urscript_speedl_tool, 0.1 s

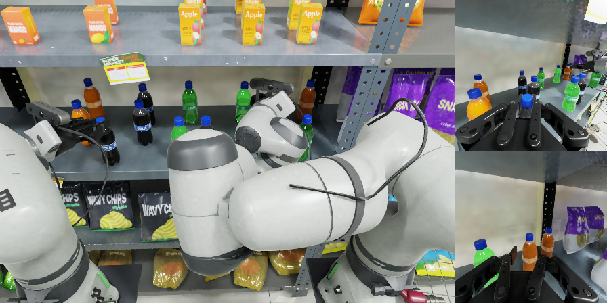R 177 536 924, 35 18 92, 93 0 -36, 50. L -352 538 764, 53 17 83, 84 -1 -54, 27. Camera 690, 1 64 77, 100 -2 0

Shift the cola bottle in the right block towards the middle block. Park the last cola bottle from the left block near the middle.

speedl(in_tool([0.008, 0.010, 0.024, -0.06, 0.00, 0.01]), a=5) # right
rq_move(111) # right
speedl(in_tool([0.000, 0.000, 0.000, 0.00, 0.00, 0.00]), a=5) # left
rq_move(255) # left
